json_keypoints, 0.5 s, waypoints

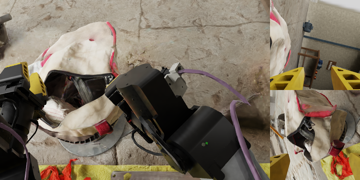R 297 83 400, 63 43 -65, -35 -59 -73, 73. L 340 295 441, 100 6 -5, 4 26 97, 34. Camera 13 19 907, 52 9 -85, 6 -100 -8
{"right": {"points": [221.3, 31.8, 477.9, 313.0, 110.6, 434.0, 280.6, 56.3, 366.4]}, "left": {"points": [220.3, 287.5, 447.7, 340.9, 301.8, 467.2, 338.9, 287.8, 415.2]}}

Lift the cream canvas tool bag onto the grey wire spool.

{"right": {"points": [220.2, 28.4, 464.1, 309.8, 101.4, 407.0, 267.3, 45.1, 345.3]}, "left": {"points": [212.5, 287.1, 452.4, 332.9, 304.7, 469.6, 330.5, 290.9, 417.9]}}
